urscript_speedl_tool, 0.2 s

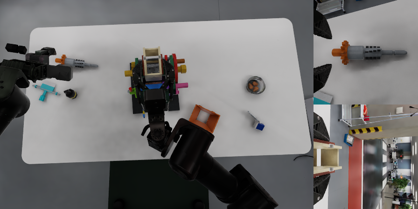R -20 622 244, -7 26 96, 100 0 7, 64. L -420 792 310, -8 88 46, -16 44 -88, 51. Camera 867, -1 99 17, 100 1 0

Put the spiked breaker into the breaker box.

speedl(in_tool([0.002, -0.002, 0.001, 0.01, 0.01, 0.01]), a=5) # right
rq_move(117) # right
speedl(in_tool([0.000, 0.000, 0.000, 0.00, 0.00, 0.00]), a=5) # left
rq_move(115) # left
